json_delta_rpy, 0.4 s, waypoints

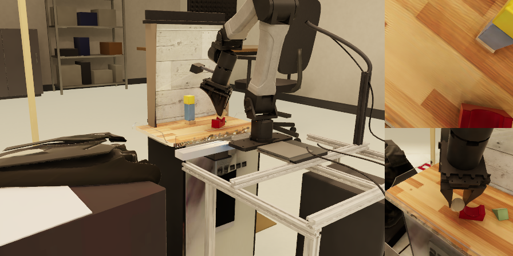R 222 -32 64, 24 23 -94, 64 -77 -2, 24. Camera -720 754 324, 79 -56 -25, -58 -82 1

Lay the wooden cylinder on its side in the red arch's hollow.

{"arm": {"position": {"x": 7.5, "y": -37.5, "z": 11.9}, "rotation": {"roll": 12.1, "pitch": -16.5, "yaw": -9.8}, "grip": 0.00}}
